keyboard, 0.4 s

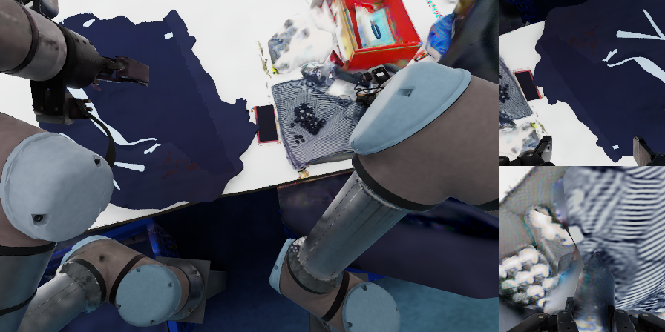R 395 768 528, 12 90 41, -96 0 27, 35. L -250 379 333, 7 87 49, -99 2 10, 88. Camera 819, -3 93 38, 100 3 0

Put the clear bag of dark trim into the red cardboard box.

R> r1 x35
